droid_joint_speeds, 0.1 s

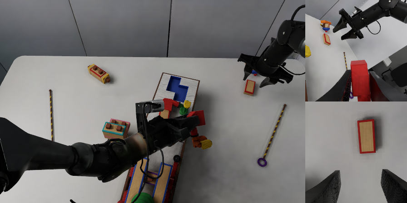R joints -4 122 -98 3 60 23, 467 -332 99, 18 3 -98, -46 -88 -11, 51. L joints -57 103 -36 0 -56 -55, 251 -84 189, 53 -84 -12, -44 -40 80, 21. Camera -35 5 665, 58 1 -81, 1 -100 0

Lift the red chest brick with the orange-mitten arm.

[-0.03, 0.31, -0.13, -0.16, -0.21, -0.06, 0.47, 0.00, 0.00, 0.00, 0.00, 0.00, 0.00, 0.92]
